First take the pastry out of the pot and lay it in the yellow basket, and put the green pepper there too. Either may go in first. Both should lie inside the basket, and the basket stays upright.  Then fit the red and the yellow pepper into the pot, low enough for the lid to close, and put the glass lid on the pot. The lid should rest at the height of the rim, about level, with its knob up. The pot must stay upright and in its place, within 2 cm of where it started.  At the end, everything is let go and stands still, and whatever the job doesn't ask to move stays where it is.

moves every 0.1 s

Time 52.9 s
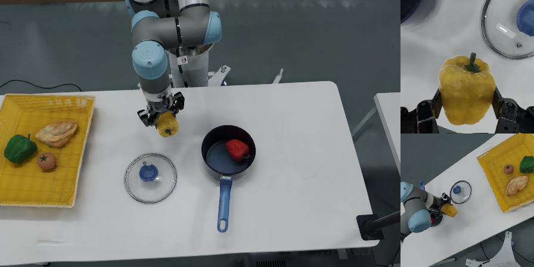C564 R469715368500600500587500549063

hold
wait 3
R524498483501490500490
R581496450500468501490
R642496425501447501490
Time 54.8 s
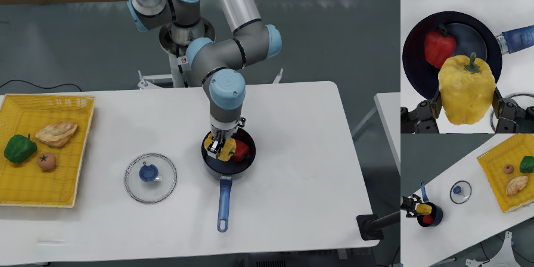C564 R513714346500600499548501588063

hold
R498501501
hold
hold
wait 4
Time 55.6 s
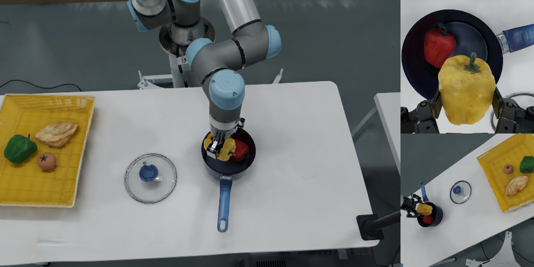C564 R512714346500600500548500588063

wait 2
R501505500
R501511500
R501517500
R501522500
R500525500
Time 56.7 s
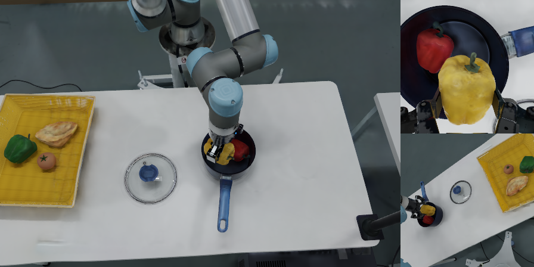C564 R512723346500600499548501588063

R500523500
R500523501
R500524501
R500526501
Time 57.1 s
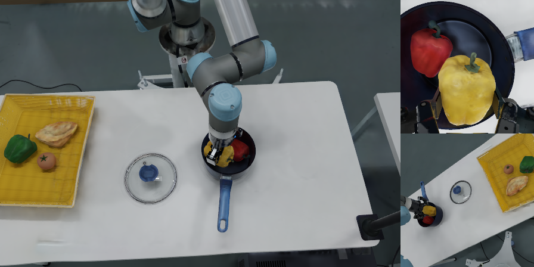C564 R512728346500600499548501588063

R500527500
R501522500
R501519500
R500517501
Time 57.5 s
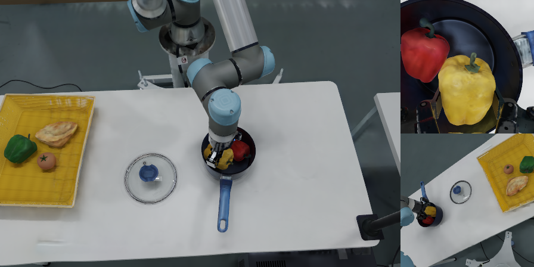C564 R512733346500600499548501588063

R500514501
R500512501
R500509501501500500514
R500506500501500500508
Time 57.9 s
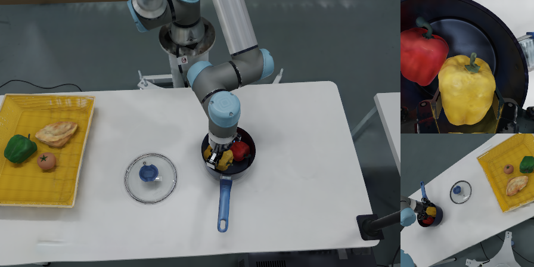C564 R512735346500600499548501588063

R500504500501500500508
R501503500501500500508
R501496501500500500506
R502489501
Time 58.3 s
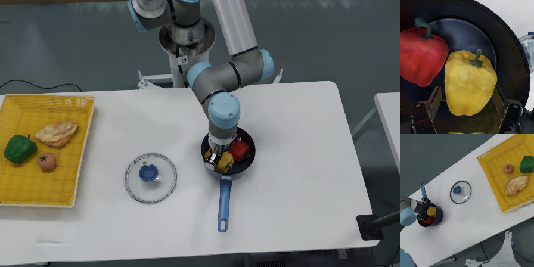C564 R512736346500600500548500588070

R502483502
R502478501
R504476504500500500518
R505477507500500500518
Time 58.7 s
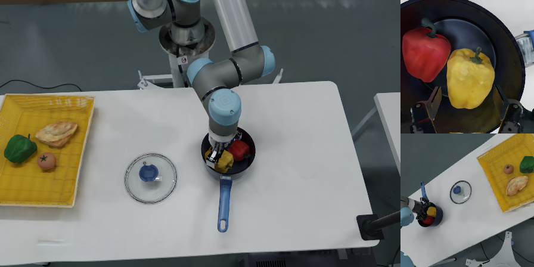C564 R512732347500600500548500588070

R507478510500500500518
R507480511500500500518
R506485509500500500506
R504490506
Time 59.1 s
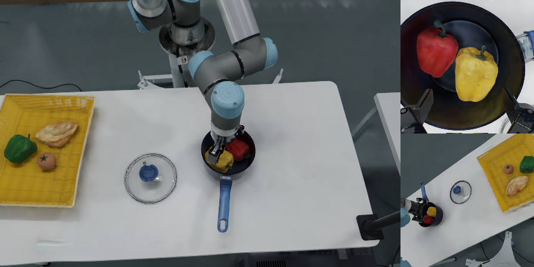C564 R514727349500600500548500587088

R503495504
R502497502
R501498502
R501498501
hold
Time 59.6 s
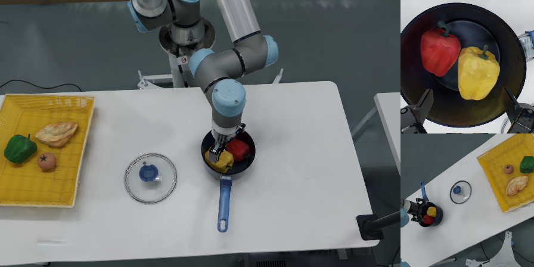C564 R514726349500600500548500587088

hold
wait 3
R488501494
R457501480
R414501463
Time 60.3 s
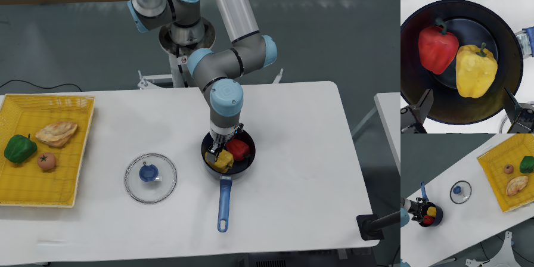C564 R513726349500600500548500588088

R368501451
R384502459
R363502462
R398502475
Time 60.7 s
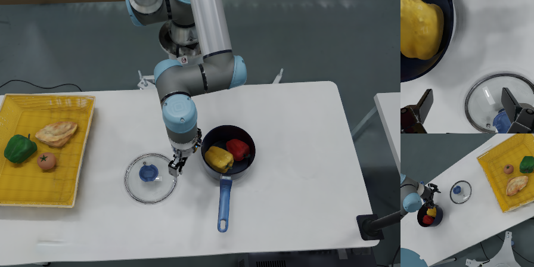C564 R486726339500600500548500588088

R390503479
R405503486
R428503490
R452502494
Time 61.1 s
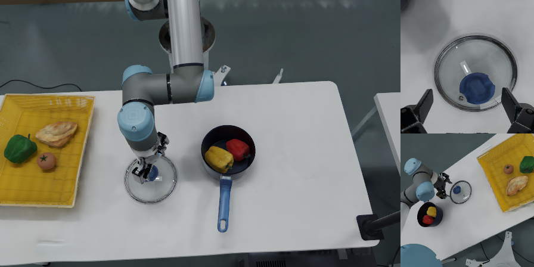C564 R460726334500600500548500588088

R473502497
R486502498
R493502499
R496502499
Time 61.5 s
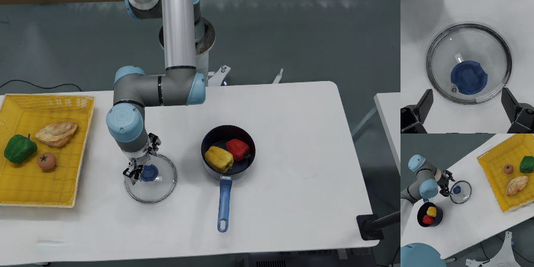C564 R456726333500600500548500588088

R498501500
R499501500
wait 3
R501506500
R501512500
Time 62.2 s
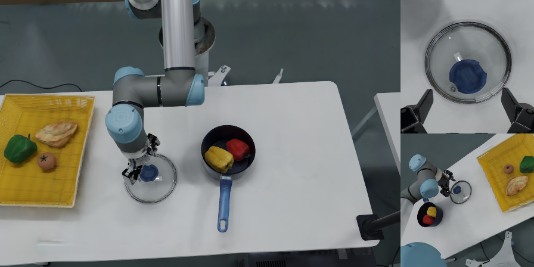C564 R455727333500600500548500587088

R501517500
R501522500
R501524500
R501525500
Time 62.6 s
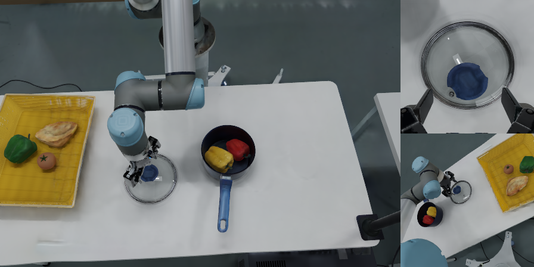C564 R455731333500600500548500587088

R501525501
R501525501
R501521501
R501516501
